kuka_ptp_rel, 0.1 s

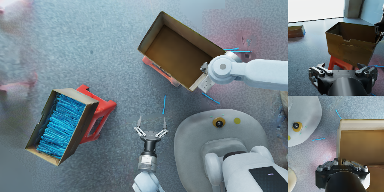R joints 31 82 -79 81 13 -30 -68, 443 60 492, -2 -1 -100, 77 64 -2, 8. L joints 107 -79 -73 -135 -16 34 42, 300 339 557, 78 -21 -58, -25 -97 1, 104. Camera 478 250 1515, -9 11 -99, -19 -98 -10

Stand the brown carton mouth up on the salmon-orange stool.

R: PTP_REL {A1 0.40, A2 -0.43, A3 0.10, A4 0.61, A5 0.14, A6 -0.11, A7 -0.28}
R: GRIP(0.0)
